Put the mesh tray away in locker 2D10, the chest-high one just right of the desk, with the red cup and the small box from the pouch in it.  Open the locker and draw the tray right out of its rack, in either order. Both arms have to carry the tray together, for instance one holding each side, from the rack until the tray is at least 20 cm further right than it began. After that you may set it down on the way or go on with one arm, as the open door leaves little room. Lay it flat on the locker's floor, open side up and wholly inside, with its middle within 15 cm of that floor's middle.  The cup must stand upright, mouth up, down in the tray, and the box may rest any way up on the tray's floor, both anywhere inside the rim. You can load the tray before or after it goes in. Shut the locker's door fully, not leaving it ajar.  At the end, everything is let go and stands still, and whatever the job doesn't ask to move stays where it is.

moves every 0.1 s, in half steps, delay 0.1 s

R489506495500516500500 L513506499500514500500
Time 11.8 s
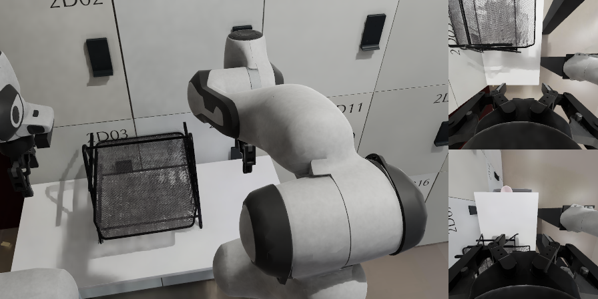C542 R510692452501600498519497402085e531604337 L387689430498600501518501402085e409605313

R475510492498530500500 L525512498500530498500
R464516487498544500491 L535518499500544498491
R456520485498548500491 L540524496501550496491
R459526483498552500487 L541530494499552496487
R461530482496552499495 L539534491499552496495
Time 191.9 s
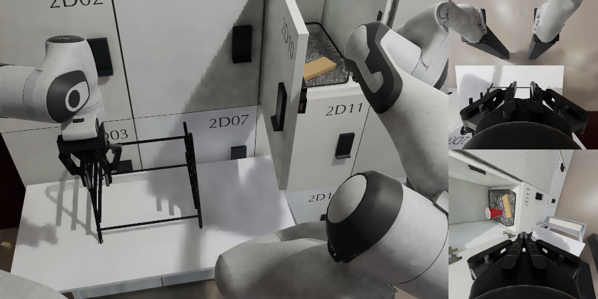C542 R579653485479577561526564428001e555612333 L426687427503599484402500482035e393601324

R471438418507508504499
R468440415509510504499
R462438408507512504499
R466444421509510504499
R465444419509510504499
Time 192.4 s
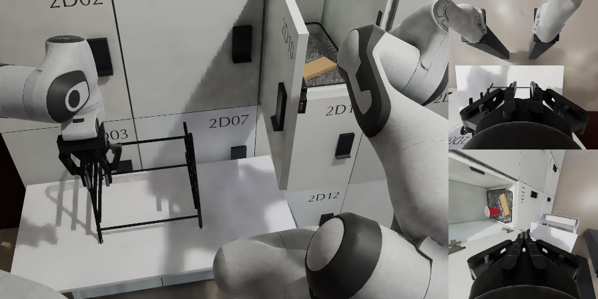C542 R575648473482578560523563426001e549617323 L426687427503599484402500482035e393601324

R462444414509512504499
R458444407509514504499
R464448421510512502499
R463448418510512502499
R462448414510512502499
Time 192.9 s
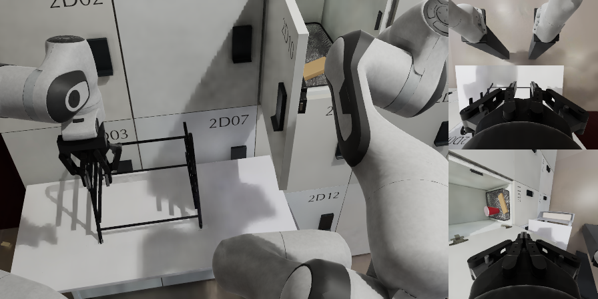C542 R568642460486579560517562423001e540624312 L426687427503599484402500482035e393601324

R458444407510514502499
R464450421512512503499
R463448416512512501499
R459448411512512503499
R454446404510514502499
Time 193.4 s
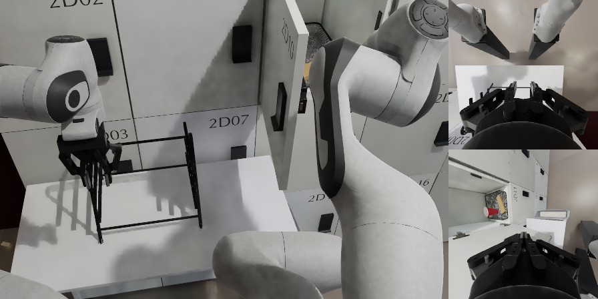C542 R562637448491580560512561421001e532632304 L426687427503599484402500482035e393601324

R461450420512512503499
R449452425514512503499
R436456428513512505499
R422458426511512507499
R435462440511510507499e456566470
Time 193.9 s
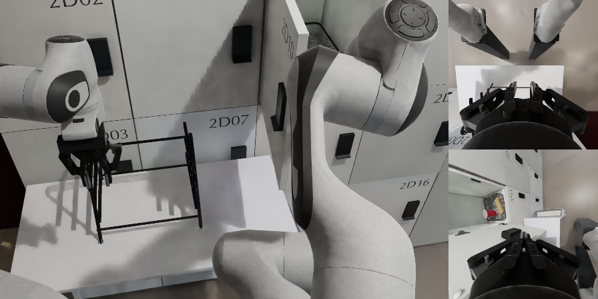C542 R555632436498580559506559420001e525640299 L426687427503599484402500482035e393601324

R427466453513510505499e455562474
R418472465513510505499
R403476469511512505499
R419478471511508505499
R417478477511508505499
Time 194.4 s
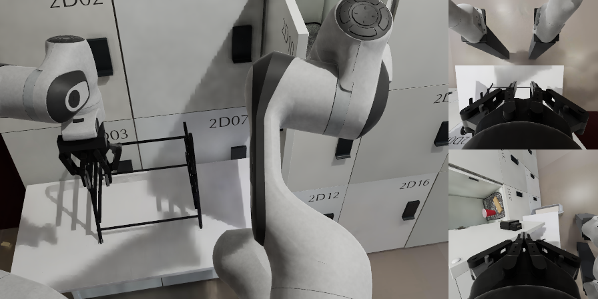C542 R541631432502581558501558419001e518645297 L426687427503599484402500482035e393601324

R414476480513508505499
R403476486513510505499
R417474512513508505499
R438474534513506505499
R461472548513504505499
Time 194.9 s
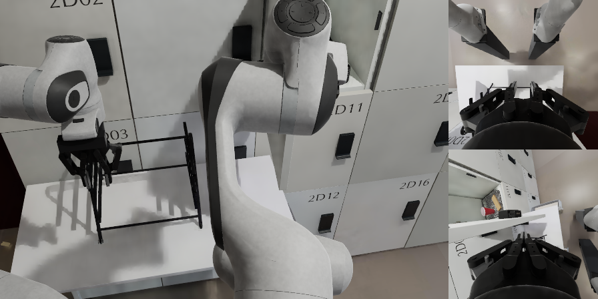C542 R528631433506582558496558418001e514646297 L426687427503599484402500482035e393601324

R477470544513500507499
R482468545510500509499
R485464542510498509499
R484462539511498507499
R483458533511498507499
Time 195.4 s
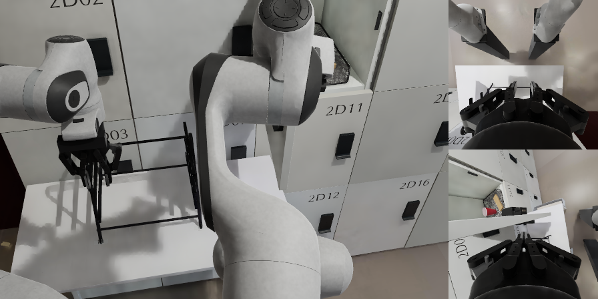C542 R525633442508581558495559419001e512640300 L426687427503599484402500482035e393601324

R481456526511498507499
R480454522511498507499
R481450520511498507499
R481448518511498505499
R481448520511498505499
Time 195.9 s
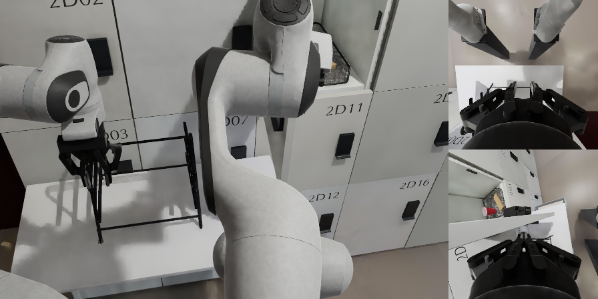C542 R525634447507581558495558419001e513636303 L426687427503599484402500482035e393601324

R482448516513500505499
R481448510513500507499
R482448506511500507499
R481448501511498507499
R482446499511498505499
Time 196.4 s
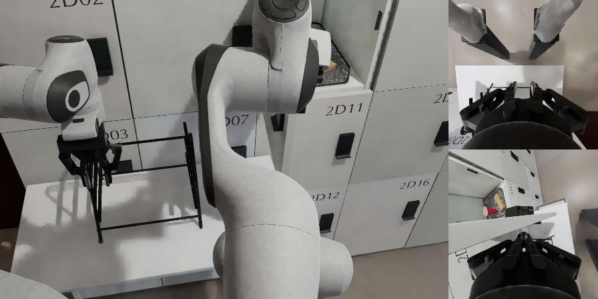C542 R525634450507581558495558419001e512634304 L426687427503599484402500482035e393601324

R482448499511498505499
R482448499511498505499
R482448499511498505499
R482448499511498505499
R482448499511498507499
R484456498511498505499
R488470499507500504499
R492484498
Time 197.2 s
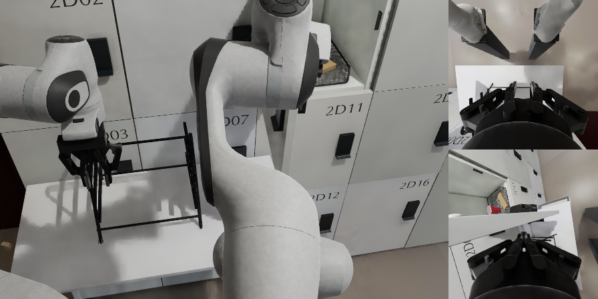C542 R524629450506579561495561421001e512633304 L426687427503599484402500482035e393601324

R494488499
R494490499
R494490499
R494490499
R494490499
R494490499
R494490499
R497492497
R497494497
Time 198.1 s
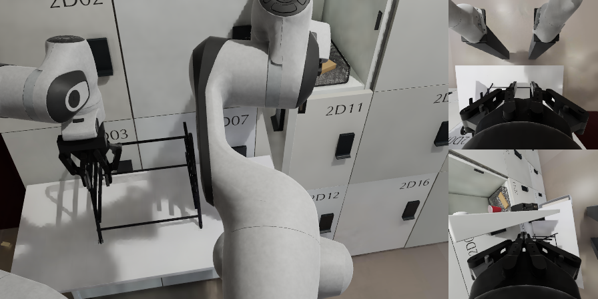C542 R523628450505579562494562422001e512633304 L426687427503599484402500482035e393601324

R499498498
hold
R511500499
R523500500
R535500499
R546500499
R551502501
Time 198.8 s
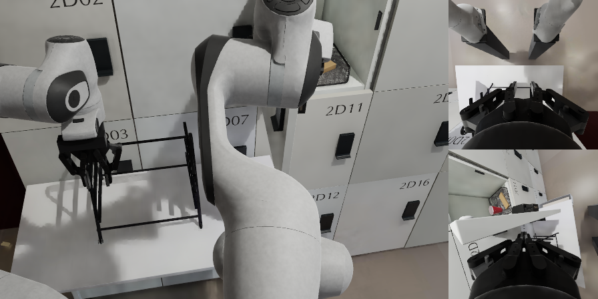C542 R524627450505578562492562422001e512633304 L426687427503599484402500482035e393601324

R555504502
R569504505500496494499
R582506509500494494499
R600508513500494492499
R611508518502492492499
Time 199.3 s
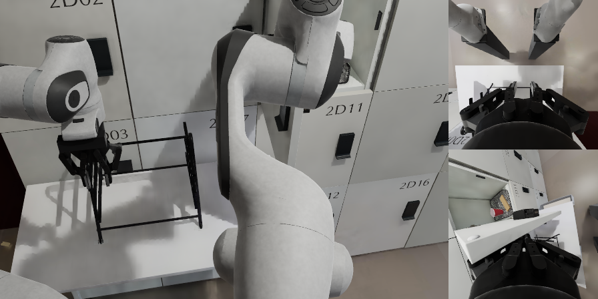C542 R533626450503577563491563423001e513632305 L426687427503599484402500482035e393601324

R597508516502492492499
R596510520502492492499
R597510523504490493499
R599508525504488493499
R603508532504488493499
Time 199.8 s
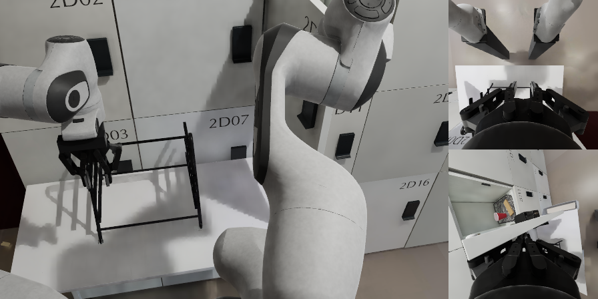C542 R549627454501575567493566426001e517629307 L426687427503599484402500482035e393601324

R604508539504488493499
R598508544504488493499
R592508550504486493499
R589508556504484493499
R586506559504484493499
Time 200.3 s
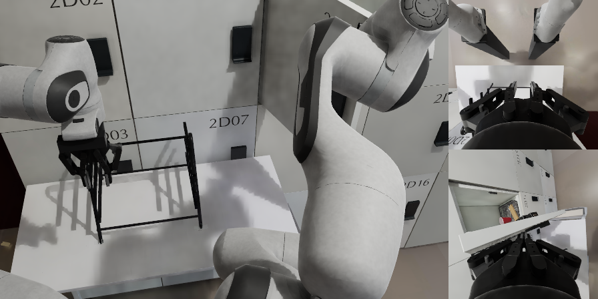C542 R567627459498571571496571429001e523623312 L426687427503599484402500482035e393601324

R585506565503484495499
R581506570503486495499
R579508572504486493499
R575508577504486493499
R572508580503484495499
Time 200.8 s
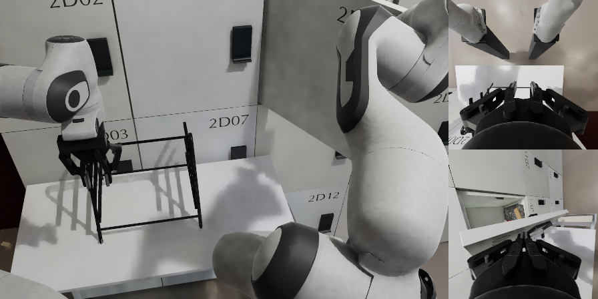C542 R582627470494567574500574433001e534616320 L426687427503599484402500482035e393601324

R568508581503484495499
R563506586505484497499
R562506590505486497499
R557506591505486495499
R554506596505486495499
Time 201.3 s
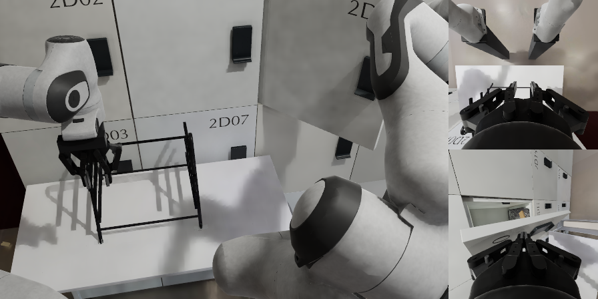C542 R595627482490564576503577436001e545610332 L426687427503599484402500482035e393601324

R551506600507486496499
R547508601507486496499
R542508603505486495499
R537508604505486495499
R534508603505486495499
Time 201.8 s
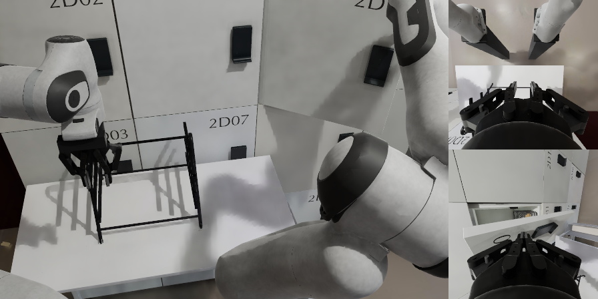C542 R604627498485559579506581441001e555607347 L426687427503599484402500482035e393601324

R529508606505488495499
R526508608506488493499
R522508607506488493499
R518508608506488493499
R512510606506488493499
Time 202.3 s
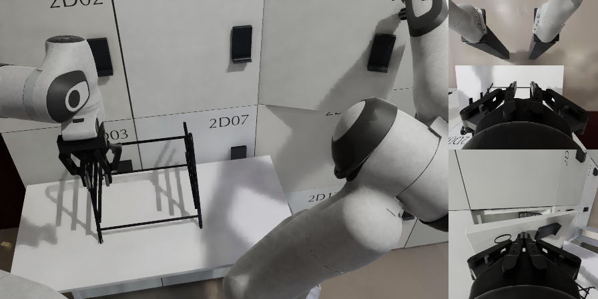C542 R609626514480555581509584446001e561606362 L426687427503599484402500482035e393601324

R510510599505488495499
R503512594505488495499
R499514584505488497499
R496518563503488497499
R494524556502488499499
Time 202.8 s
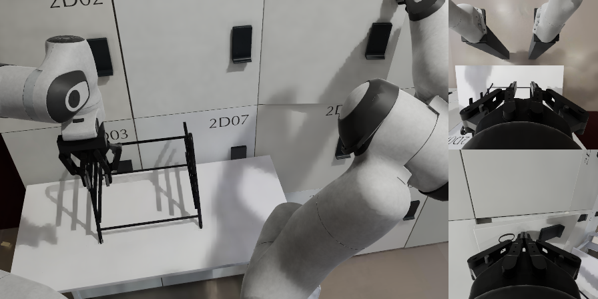C542 R611624533478551583512586450001e567609378 L426687427503599484402500482035e393601324

R493532550502488499499
R495536544502488500499
R493540544502488500499
R494540542501490502499
R494540540500490502499
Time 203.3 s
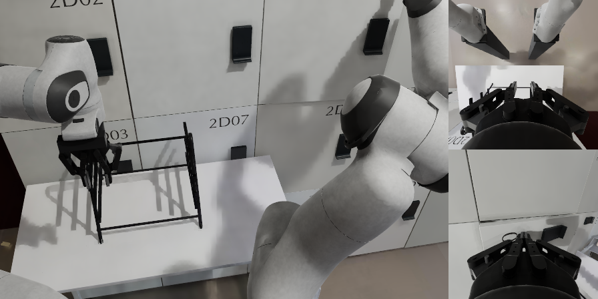C542 R611623539477550584514587452001e569611384 L426687427503599484402500482035e393601324

R492540539500490500499
R492540539498490500499
R490540539498492501499
R491540535498492501499
R491542529498492501499
